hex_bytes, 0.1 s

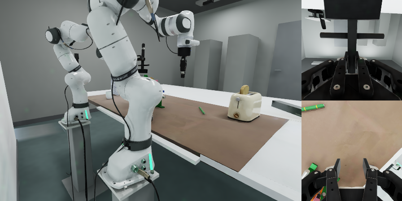R 194 55 941, 0 100 0, -27 0 -96, 48. L -60 -53 1205, 74 9 67, -67 4 74, 17. Camera 327, 0 22 98, 100 0 0

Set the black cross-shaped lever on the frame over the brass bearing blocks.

80080080080080080072981D7FC7EE8147FE805FFD
